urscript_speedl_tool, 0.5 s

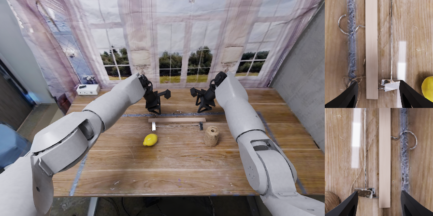R 202 653 609, -42 91 0, -1 -1 100, 52. L -18 661 602, 41 91 0, 1 0 -100, 53. Base. Camera 788, 0 73 68, 100 0 0

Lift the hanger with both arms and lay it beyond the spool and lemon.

speedl(in_tool([-0.006, -0.001, 0.002, 0.00, 0.00, 0.01]), a=5) # right
rq_move(103) # right
speedl(in_tool([0.000, 0.000, 0.000, 0.00, 0.00, 0.00]), a=5) # left
rq_move(103) # left
set_base([0.000, 0.000, 0.000])
